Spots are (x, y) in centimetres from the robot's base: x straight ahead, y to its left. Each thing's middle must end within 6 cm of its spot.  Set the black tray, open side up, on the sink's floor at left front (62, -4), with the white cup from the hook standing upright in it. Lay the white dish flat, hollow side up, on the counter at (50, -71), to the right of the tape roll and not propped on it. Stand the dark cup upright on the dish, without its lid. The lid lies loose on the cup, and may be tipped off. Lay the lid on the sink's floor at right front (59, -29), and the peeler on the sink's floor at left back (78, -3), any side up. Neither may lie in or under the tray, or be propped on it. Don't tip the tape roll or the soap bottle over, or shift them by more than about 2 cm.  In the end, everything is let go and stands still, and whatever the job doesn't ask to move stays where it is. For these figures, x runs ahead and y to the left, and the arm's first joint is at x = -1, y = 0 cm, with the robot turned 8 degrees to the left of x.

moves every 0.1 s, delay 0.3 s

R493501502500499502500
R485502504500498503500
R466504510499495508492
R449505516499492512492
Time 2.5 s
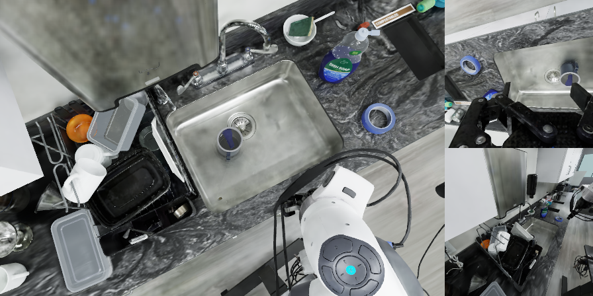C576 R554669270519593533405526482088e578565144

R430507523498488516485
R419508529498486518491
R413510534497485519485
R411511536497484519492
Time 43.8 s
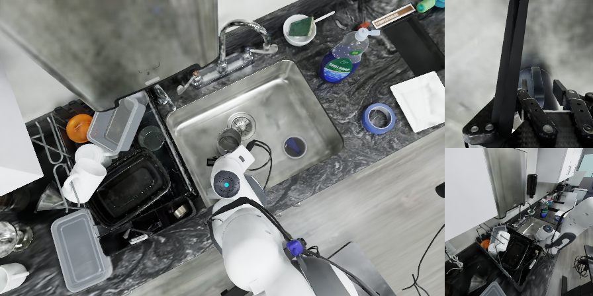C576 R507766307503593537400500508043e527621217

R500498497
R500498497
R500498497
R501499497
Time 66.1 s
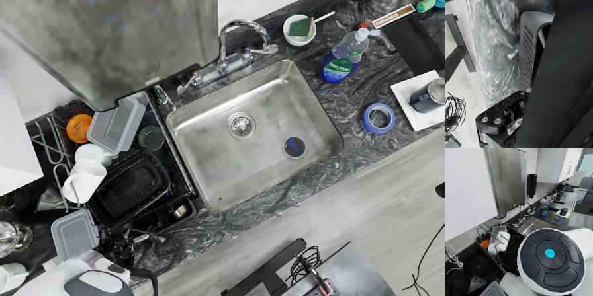C576 R443702238517596524453486587007e527583175

hold
R499500500500505500492
R498499501501510501492
R497499502502516501492
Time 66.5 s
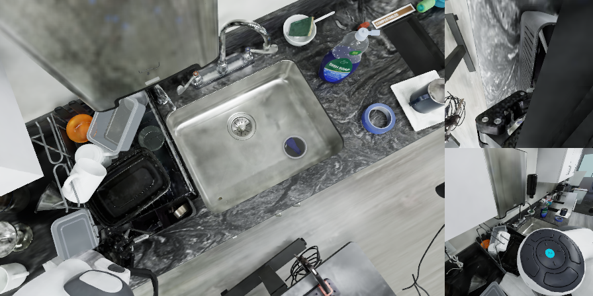C576 R443702238517596524452486587007e527583175

R495500504503521501492
R494501504503524500492
R493502504503526500492
R493497502503523500492
R492492500503519500492
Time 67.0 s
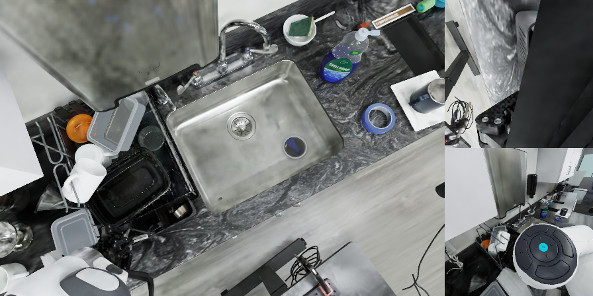C576 R443700239518596523464485592007e527584175

R493482498502513500492
R494474497501509500492
R496462498500506501492e504493489
R498452498500504502492e510489488
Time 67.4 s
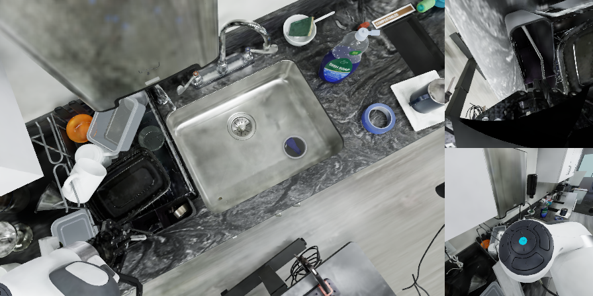C576 R441698241522595520483483597007e524586175

R500439498498502504492
R501429498497500505492
R502420500497500505492
R503416501497500505492
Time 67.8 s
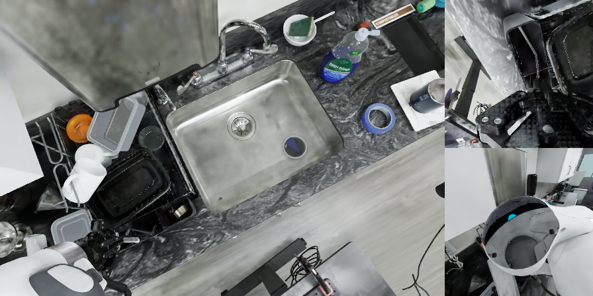C576 R440688240522596519487484598007e525584174

R504414502498500504492
R504415503
R517433514498499502492
R529451525498497502492
